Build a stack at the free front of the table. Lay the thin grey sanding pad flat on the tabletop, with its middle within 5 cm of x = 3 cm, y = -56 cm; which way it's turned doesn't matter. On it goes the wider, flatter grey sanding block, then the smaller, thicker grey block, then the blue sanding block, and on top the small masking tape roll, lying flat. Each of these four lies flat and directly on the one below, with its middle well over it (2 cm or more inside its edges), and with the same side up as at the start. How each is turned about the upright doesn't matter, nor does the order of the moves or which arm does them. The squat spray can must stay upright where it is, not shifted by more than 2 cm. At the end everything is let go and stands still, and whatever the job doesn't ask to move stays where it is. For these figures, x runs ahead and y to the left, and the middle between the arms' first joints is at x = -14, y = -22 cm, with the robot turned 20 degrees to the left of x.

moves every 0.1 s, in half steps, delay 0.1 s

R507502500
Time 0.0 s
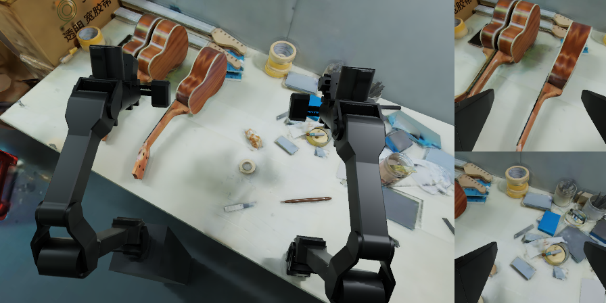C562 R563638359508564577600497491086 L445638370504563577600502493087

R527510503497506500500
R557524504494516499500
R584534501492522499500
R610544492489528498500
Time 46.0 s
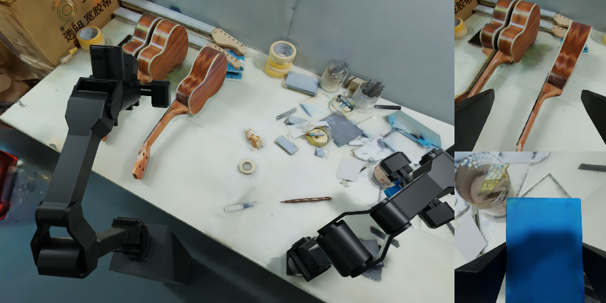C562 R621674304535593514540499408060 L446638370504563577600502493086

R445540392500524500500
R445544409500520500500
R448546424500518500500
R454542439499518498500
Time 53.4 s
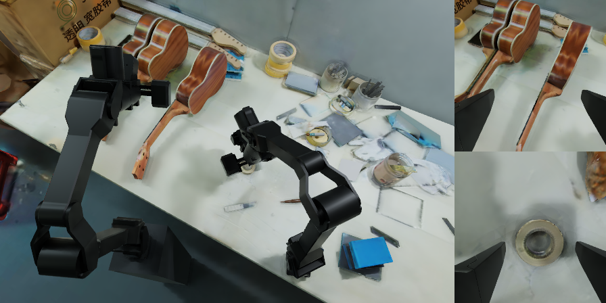C562 R520703345493598517591499542074 L446638370504563577600502493086

R500524500
R500518500
R500508497
R502504499
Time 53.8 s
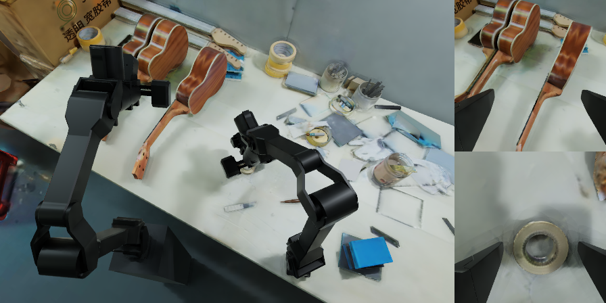C562 R520706345493598517591499542074 L446638370504563577600502493086

R500504500
R500506500
R502506499499502498494
R500504500500502500494
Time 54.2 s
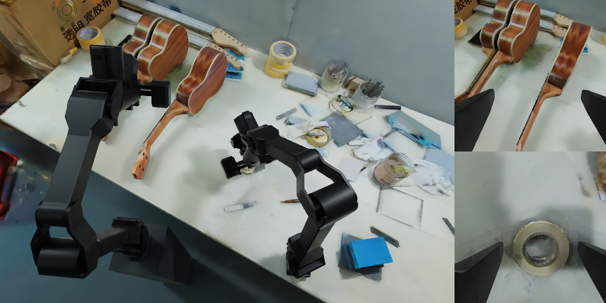C562 R520707345493598517591499542068 L446638370504563577600502493086

R500502500500500500488
R500500500500500500488
R502488499500500500488
R500478497498500501488
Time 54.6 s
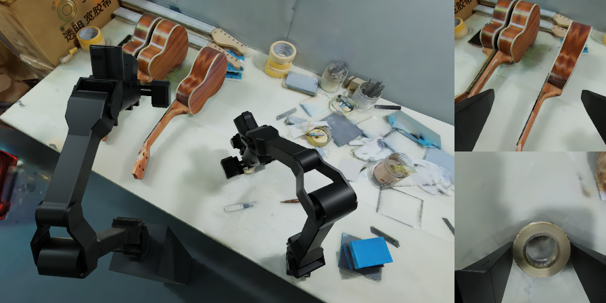C562 R520707345493598517591499542053 L446638370504563577600502493086

R500470500500500500494
R501468502500500500488
R502468499500500500494
R500468500500500500494
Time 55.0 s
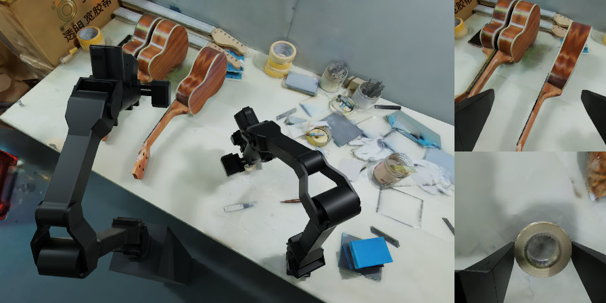C562 R520701345493598516591499542049 L446638370504563577600502493086

R500470500500500500494
R500476500500500500504
R500488500
R500496500
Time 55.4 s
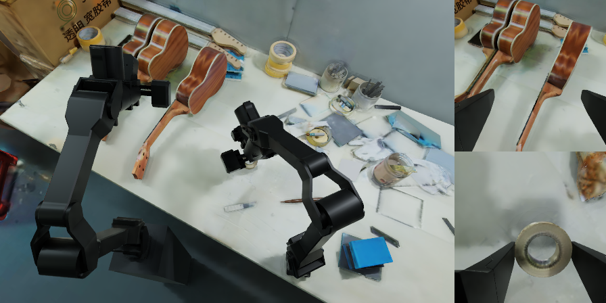C562 R520696345493598516591499542049 L446638370504563577600502493086

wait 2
R506498501
R518498504501506502500
R536496506501514502500
R557492508500520500500
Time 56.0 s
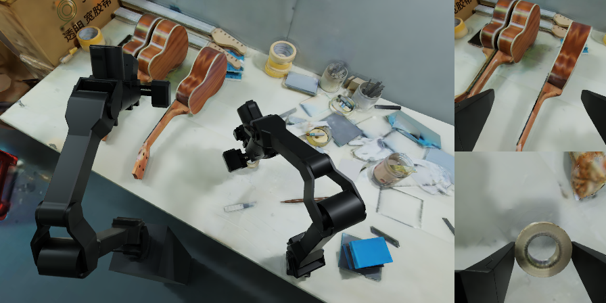C562 R524696346494598517593499538049 L446638370504563577600502493086

R575490508500524500500
R591488504500530500500
R604486497500536500500
R615486489499540498500
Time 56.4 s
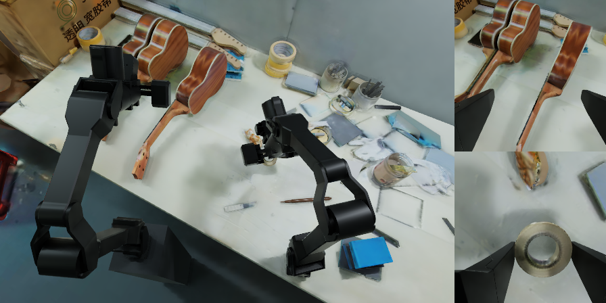C562 R541693347497598518598499518049 L446638370504563577600502493086

R622486479500544500500
R626486466500548500500
R627486454500550500500
R625486440500552500500
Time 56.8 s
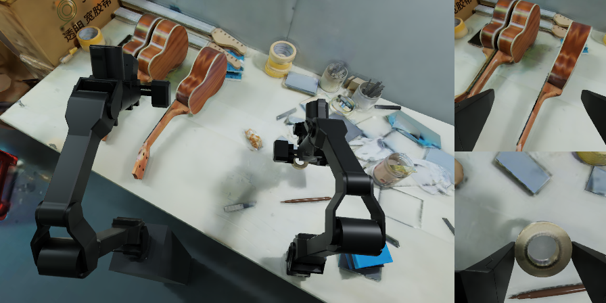C562 R566690341503598518599499485049 L446638370504563577600502493086

R620488427500554500500
R609490415498556501500
R598490407498556501500
R587488401500554500500
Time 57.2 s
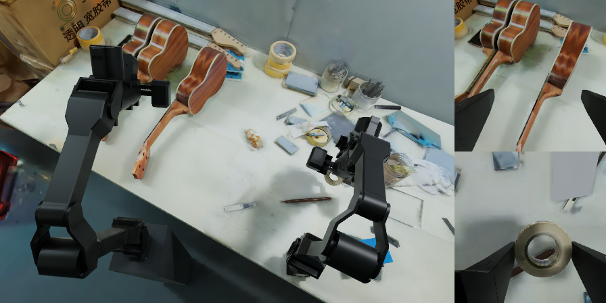C562 R588687325510598515586499449049 L446638370504563577600502493086

R573490396500554500500
R556494393500552500500
R543496395500552500500
R529496400500548500500
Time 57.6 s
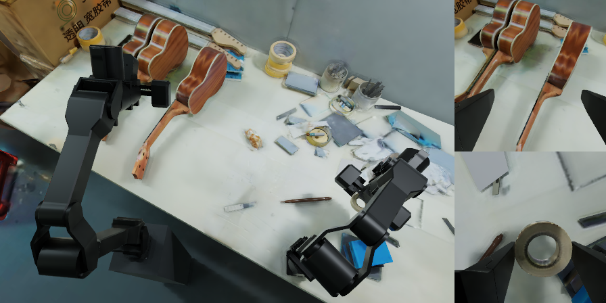C562 R600686304515598511561499421049 L446638370504563577600502493086

R520496407500546500500
R510498414500542500500
R504500423500538500500
R499500434500534500500
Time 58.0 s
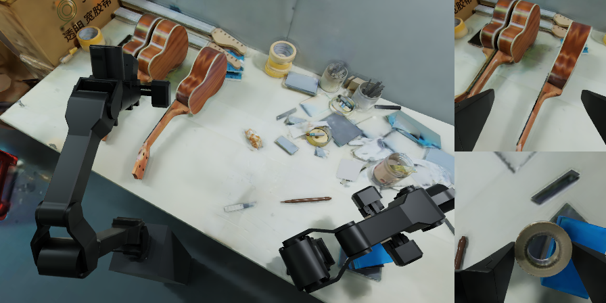C562 R603685287518598506535499406049 L446638370504563577600502493086

R494500447500528500500
R492500459500522500500
R493502470498516501500
R496500484500510500500
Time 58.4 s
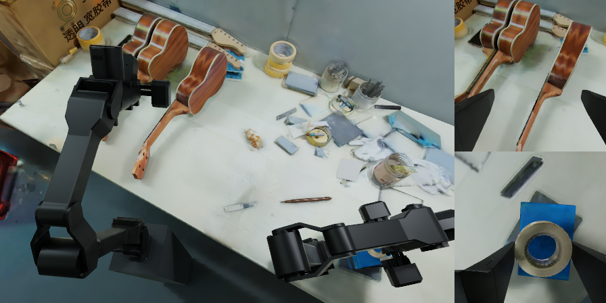C562 R602685278519598503520499402049 L446638370504563577600502493086

R498500494
hold
hold
hold
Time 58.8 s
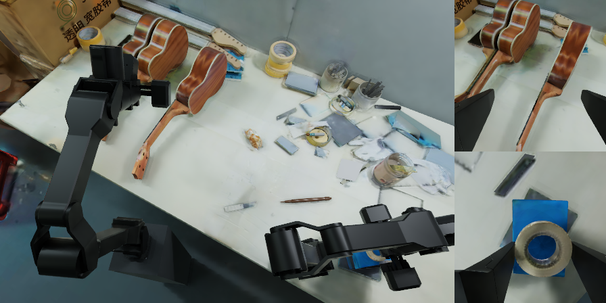C562 R602685277519598502518499402049 L446638370504563577600502493086

hold
R499512498
R502522499
R502518499
R500514500
R501516502
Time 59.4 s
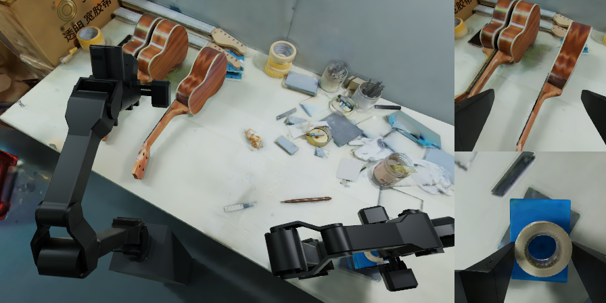C562 R602688277519598502517499401049 L446638370504563577600502493086

R500516500
R500510500
R500504500500500500537
R500502500498500501537
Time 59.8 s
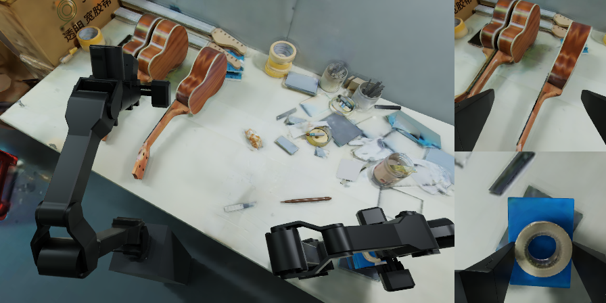C562 R602690277519598502517499402060 L446638370504563577600502493086

R500500500498500501526
hold
R500490500
R500478500
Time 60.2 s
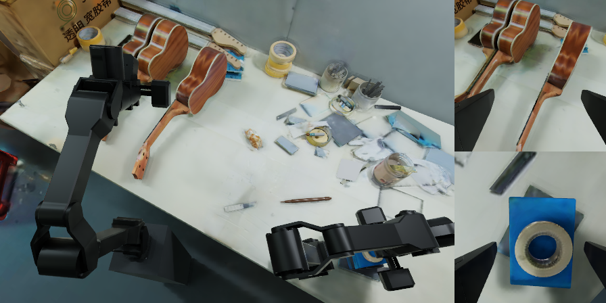C562 R602690277519598502518499402086 L446638370504563577600502493086

R499470498
R499470498
R500470500
R500470500
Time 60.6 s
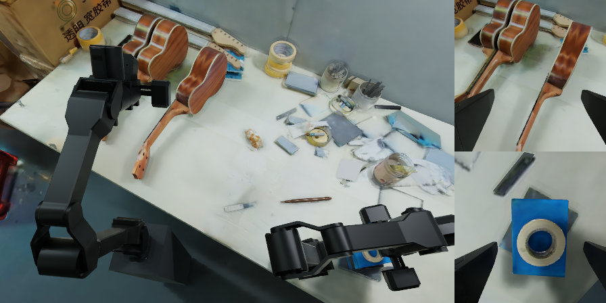C562 R602684277518598502517499402086 L446638370504563577600502493086

R501482502
R501492502
hold
hold
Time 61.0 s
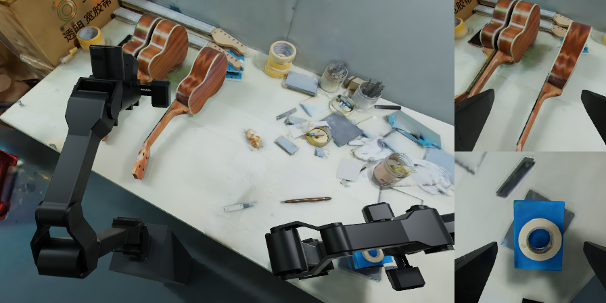C562 R602682277519598502518499402086 L446638370504563577600502493086

hold
R501490504500498500500
R500464510500494500500
R498434518500488500500
R496418522500486500500
R491424521500486500500
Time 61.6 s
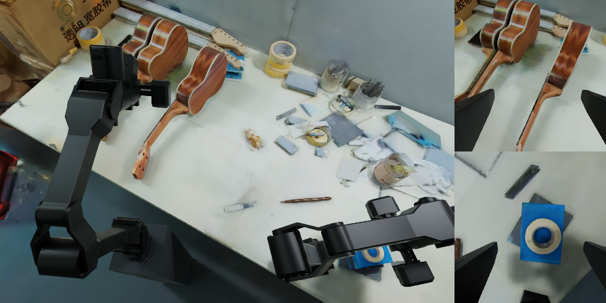C562 R602671280519598503524499403086 L446638370504563577600502493086

R490448514500490500500
R495478506
R500496500
hold
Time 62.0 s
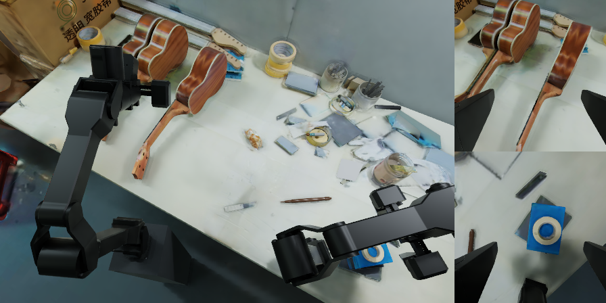C562 R601664282518598504528499404086 L446638370504563577600502493086

hold
hold
hold
hold
